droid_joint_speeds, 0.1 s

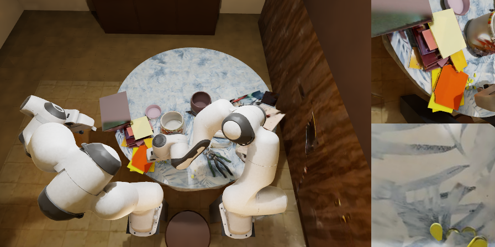R joints 0 41 50 -134 -62 145 -47, 254 156 49, -1 -1 -100, -22 98 -1, 24. L joints 5 -10 43 -131 -13 103 98, 313 525 307, 0 -47 -88, -2 -88 47, 78. Camera -106 29 1221, 46 1 -89, 2 -100 0

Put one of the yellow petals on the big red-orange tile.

[0.10, 0.10, -0.13, 0.06, -0.11, 0.04, 0.06, 0.69, 0.00, 0.00, 0.00, 0.00, 0.00, 0.00, 0.00, 0.00]
